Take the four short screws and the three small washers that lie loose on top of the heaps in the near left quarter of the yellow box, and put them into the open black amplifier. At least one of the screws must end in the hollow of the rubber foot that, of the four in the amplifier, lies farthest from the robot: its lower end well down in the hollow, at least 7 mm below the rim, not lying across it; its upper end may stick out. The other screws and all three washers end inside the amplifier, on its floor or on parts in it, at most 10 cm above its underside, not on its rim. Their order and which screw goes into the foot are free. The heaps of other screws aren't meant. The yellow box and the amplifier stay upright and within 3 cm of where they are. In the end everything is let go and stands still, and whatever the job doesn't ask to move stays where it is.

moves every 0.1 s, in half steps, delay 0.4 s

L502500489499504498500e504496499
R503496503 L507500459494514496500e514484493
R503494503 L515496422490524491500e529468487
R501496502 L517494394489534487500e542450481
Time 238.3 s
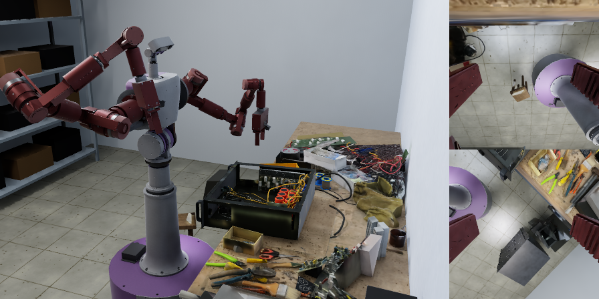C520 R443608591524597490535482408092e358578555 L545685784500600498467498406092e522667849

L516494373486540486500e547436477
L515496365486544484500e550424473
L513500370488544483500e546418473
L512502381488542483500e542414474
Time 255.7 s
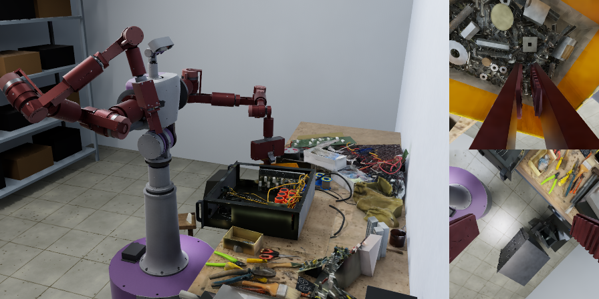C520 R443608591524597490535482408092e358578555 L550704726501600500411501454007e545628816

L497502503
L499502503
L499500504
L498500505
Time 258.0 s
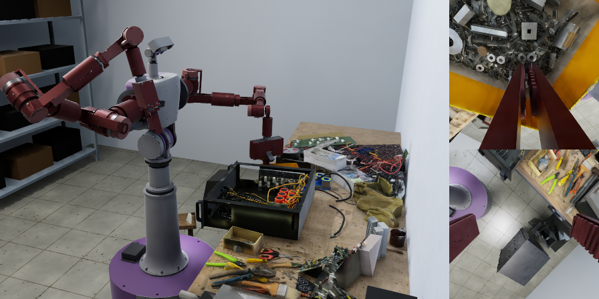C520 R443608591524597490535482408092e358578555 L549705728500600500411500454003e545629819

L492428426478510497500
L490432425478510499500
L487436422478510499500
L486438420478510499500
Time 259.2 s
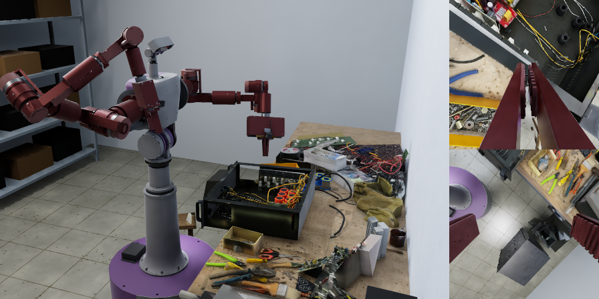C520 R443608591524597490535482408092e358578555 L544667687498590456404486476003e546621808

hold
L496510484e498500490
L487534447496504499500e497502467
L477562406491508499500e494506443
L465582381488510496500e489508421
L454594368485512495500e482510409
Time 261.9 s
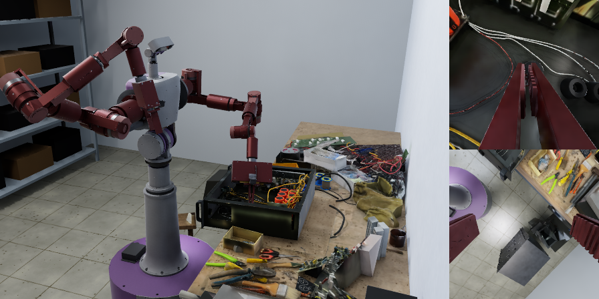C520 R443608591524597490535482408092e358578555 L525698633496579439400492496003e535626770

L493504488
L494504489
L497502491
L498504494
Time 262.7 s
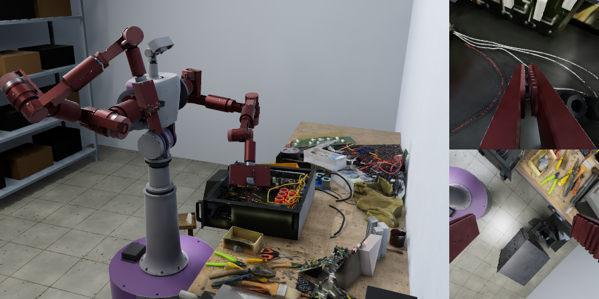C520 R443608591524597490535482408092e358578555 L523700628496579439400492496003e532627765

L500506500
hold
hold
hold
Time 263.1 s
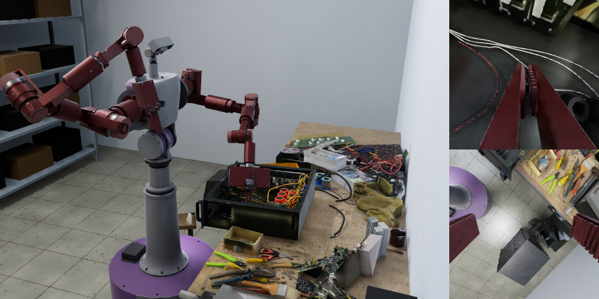C520 R443608591524597490535482408092e358578555 L522701627496579439400491496003e532628764

L500502500500500500514
L500502500500500500506
hold
hold
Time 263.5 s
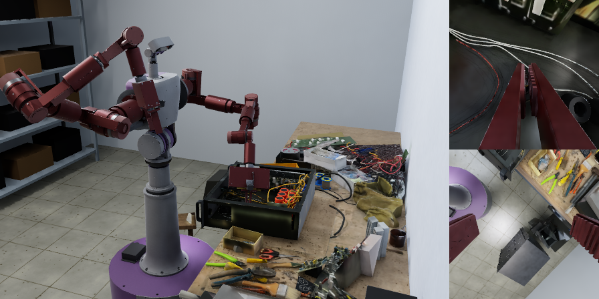C520 R443608591524597490535482408092e358578555 L522702627496579439400491496003e532628764

hold
hold
hold
L501494508
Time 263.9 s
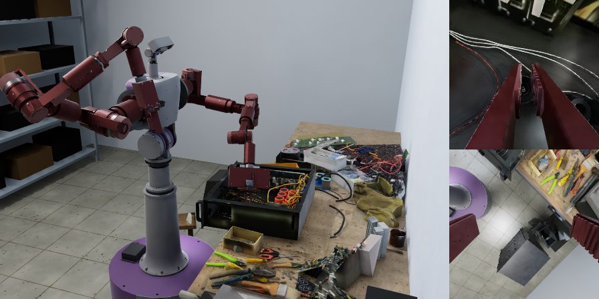C520 R443608591524597490535482408092e358578555 L522702627496578438400491496009e532628764

L501488515
L503488509500500500511
L503492501500500500511
hold
hold
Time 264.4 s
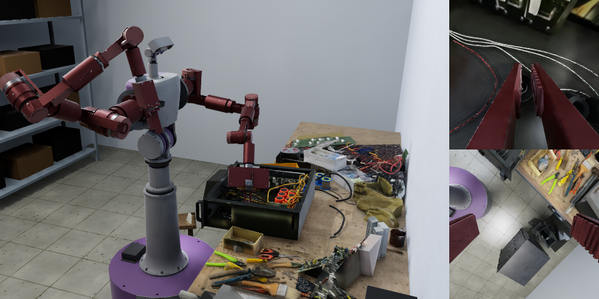C520 R443608591524597490535482408092e358578555 L522702628495579438400492497009e532628764

hold
hold
L503490508
L505480513
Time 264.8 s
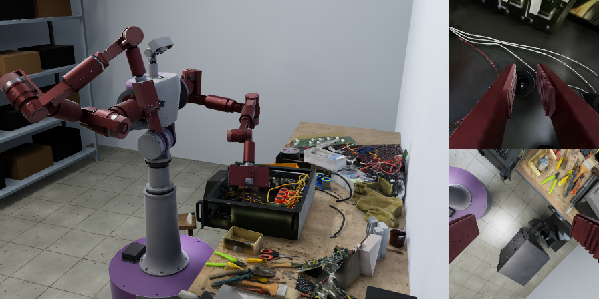C520 R443608591524597490535482408092e358578555 L522701629495579439400491497019e533628766

L515458531508498499495
L522440549515496499495
L527432558516496498492
L532432565516496498493
L531432569516496498500
L533434573516496498500
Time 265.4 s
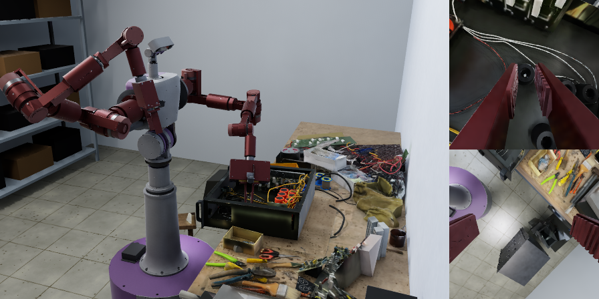C520 R443608591524597490535482408092e358578555 L523696633496581441400492496016e535624768

L533438573516496498500
L535440573516496498500
L535440573516496498500
L533442575516496498500
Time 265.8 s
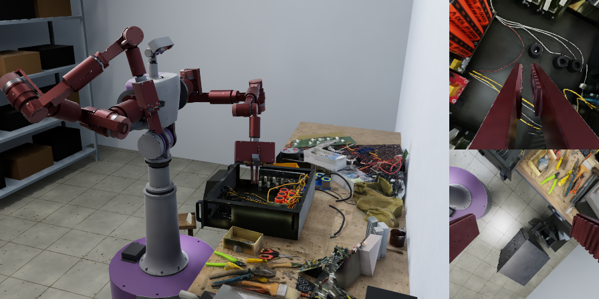C520 R443608591524597490535482408092e358578555 L529682647498588452401493491007e538612774

L533442575516496498500
L534444577516496498500
L532444578516496498500
L534444577516496498500
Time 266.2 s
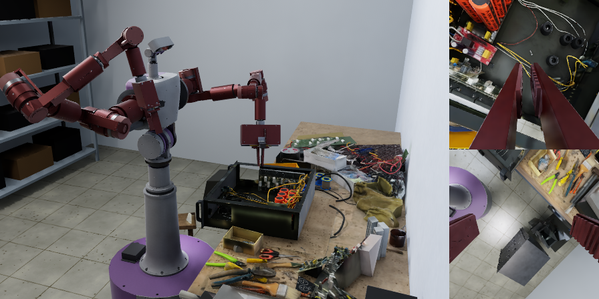C520 R443608591524597490535482408092e358578555 L537668665500594465401496487007e540601782

L529454564517496500500
L523464553517494500500
L512480528510496498500
L502496506
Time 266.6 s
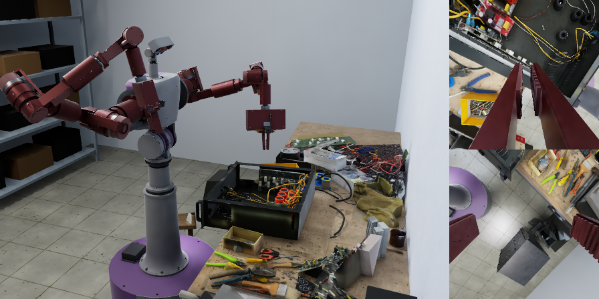C520 R443608591524597490535482408092e358578555 L544656682502597478401499484007e540592789

hold
hold
hold
L507514508e506514511
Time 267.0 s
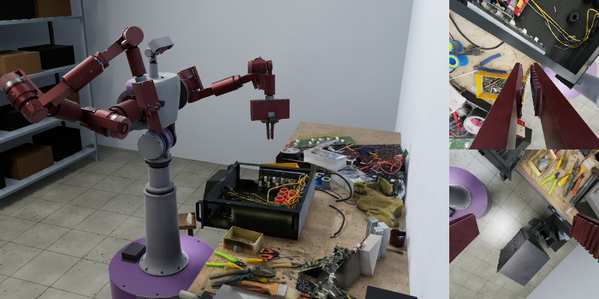C520 R443608591524597490535482408092e358578555 L548649691503599487402501481007e540587791

L523558534500496500500e522550539
L535610568498492501500e535592573
L536646593498490501500e535624602
L525664610498488501500e521640618
L505662615496488501500e502640625
L490642608496488501500e485624618
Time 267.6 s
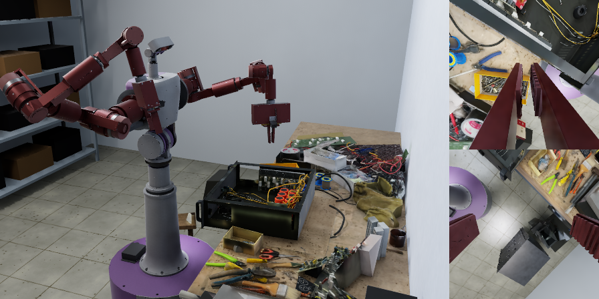C520 R443608591524597490535482408092e358578555 L551658696504599487402501480007e542595796

L483608589498490501500e477594595
L486562554e481554558
L493524522e492520524
L499506504
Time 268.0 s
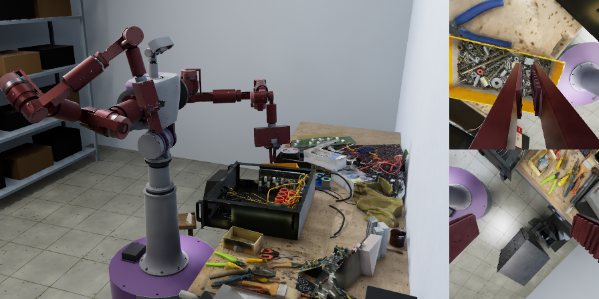C520 R443608591524597490535482408092e358578555 L555691719505599485404501471007e546621819

hold
hold
hold
L499500498499494498500
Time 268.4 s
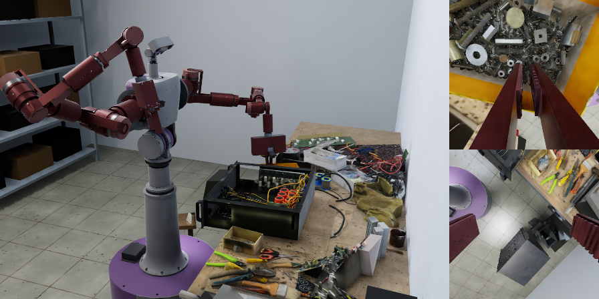C520 R443608591524597490535482408092e358578555 L553703729505599485405500468007e543633831

L499502498499490498500
L499504498500490500500
L500504500500492500500
L500504500
L500504500
L500506500
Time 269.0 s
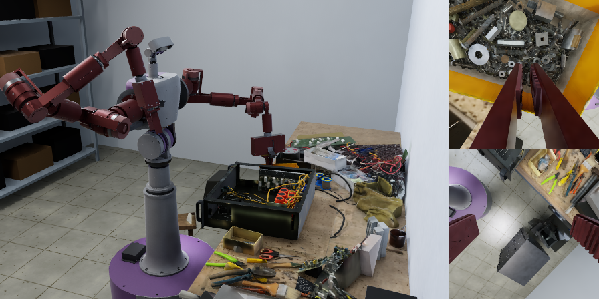C520 R443608591524597490535482408092e358578555 L553702729507599484407501463007e543633831

hold
hold
L500504500
L500506500
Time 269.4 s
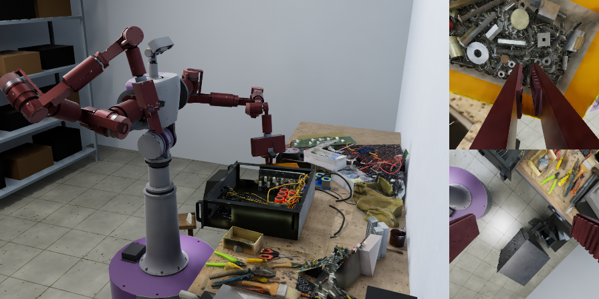C520 R443608591524597490535482408092e358578555 L553703729507599485408501461007e543633831

hold
L500502500
L500504500
L500500500
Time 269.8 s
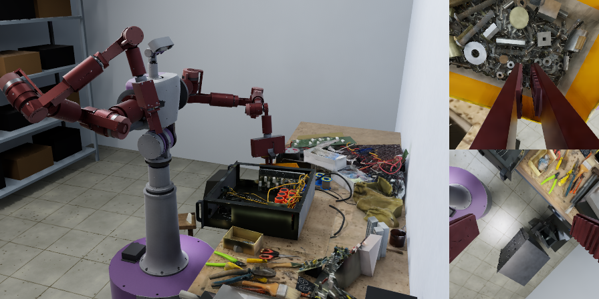C520 R443608591524597490535482408092e358578555 L553704728507599485408501461007e542633831

L500500500
L500500500
L501498502
L499498503
L500500500500500500495
L499500498500500500495
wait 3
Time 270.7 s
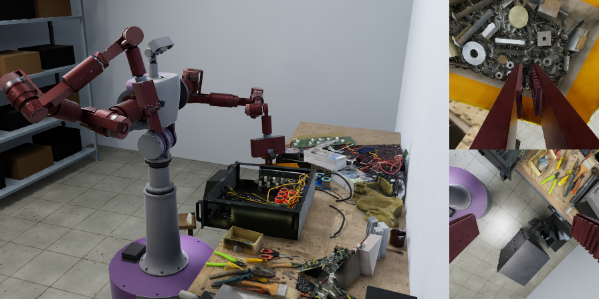C520 R443608591524597490535482408092e358578555 L553704728507599484408501461005e542634831

L499492498500500500506
L501482496
L498466484
L494450470
L491438450500498500500
L487430435
L484430425
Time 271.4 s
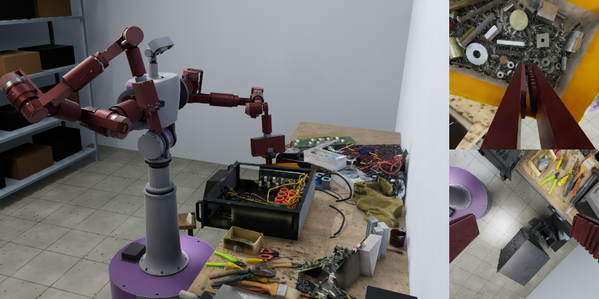C520 R443608591524597490535482408092e358578555 L553703728507599485408501461003e543633831

L483432423499498498500
L482436421
L480438420
L479440418500498500500
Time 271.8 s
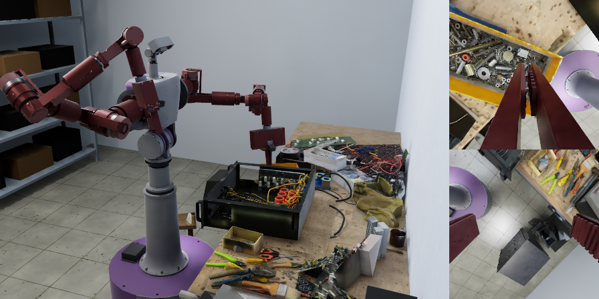C520 R443608591524597490535482408092e358578555 L551689716507599485408501460003e545625818

L481442418
L483452430
L486462443500498500500
L491480469
